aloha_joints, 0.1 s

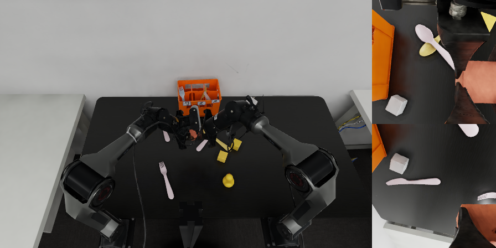R joints 34 101 -81 26 54 104, 315 -4 161, 12 51 -85, -98 -8 -19, 30. L joints -32 92 -73 -25 48 67, 312 27 167, 20 -48 -85, -98 -7 -19, 29. Camera -97 46 880, 54 0 -84, -1 -100 0
[-0.551, 1.613, -1.279, -0.438, 0.836, 1.168, 0.29, 0.585, 1.759, -1.419, 0.450, 0.949, 1.814, 0.30]

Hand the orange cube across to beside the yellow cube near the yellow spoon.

[-0.551, 1.613, -1.279, -0.438, 0.836, 1.167, 0.68, 0.583, 1.759, -1.422, 0.452, 0.953, 1.808, 0.00]
